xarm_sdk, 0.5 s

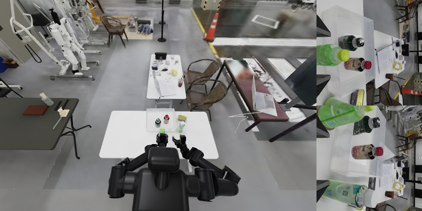R 442 -158 147, 88 23 -42, 25 -97 0, 67. L 418 -13 219, 90 -2 -43, -2 -100 -1, 62. Camera -85 22 1290, 62 1 -78, 3 -100 1
right.set_servo_cartesian([442.3, -158.0, 146.6, -179.6, -65.1, 14.4])
right.set_gripper_position(535)
left.set_servo_cartesian([418.5, -13.1, 218.9, -179.2, -64.8, -2.1])
left.set_gripper_position(491)

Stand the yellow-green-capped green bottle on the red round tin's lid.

finish()
